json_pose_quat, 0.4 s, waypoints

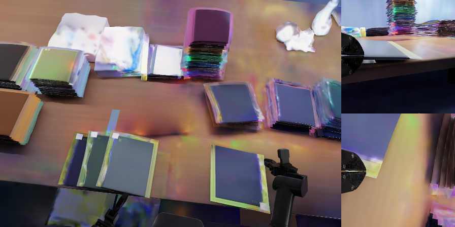R 518 -533 40, 56 15 -82, 26 -97 0, 0. L 243 273 26, 90 -35 -26, -24 9 -97, 0. Camera 78 34 1343, 47 3 -88, 10 -100 2
{"right": {"position": [0.518, -0.533, 0.040], "rotation": [0.038, -0.945, -0.125, -0.300], "gripper": 0.000}, "left": {"position": [0.243, 0.273, 0.026], "rotation": [0.344, -0.449, 0.655, -0.501], "gripper": 0.000}}

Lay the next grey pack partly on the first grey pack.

{"right": {"position": [0.518, -0.531, 0.037]}, "left": {"position": [0.247, 0.273, 0.026], "rotation": [0.346, -0.448, 0.654, -0.501]}}
